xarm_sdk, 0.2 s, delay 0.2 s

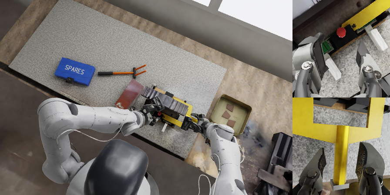R 492 -189 45, 26 57 -78, 93 8 37, 46. L 411 1 102, 54 -34 -77, -53 -85 0, 43. Camera 156 -79 1262, 26 14 -96, 46 -89 0
right.set_servo_cartesian([492.3, -188.6, 45.3, 154.7, -30.7, 108.6])
right.set_gripper_position(321)
left.set_servo_cartesian([411.2, 0.6, 102.2, -179.6, -39.7, -32.5])
left.set_gripper_position(301)

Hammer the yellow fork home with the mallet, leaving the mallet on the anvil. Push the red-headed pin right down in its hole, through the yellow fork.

right.set_servo_cartesian([470.7, -241.1, 71.8, 159.8, -29.3, 97.6])
right.set_gripper_position(322)
left.set_servo_cartesian([411.1, 0.7, 102.1, -179.7, -39.7, -32.5])
left.set_gripper_position(299)
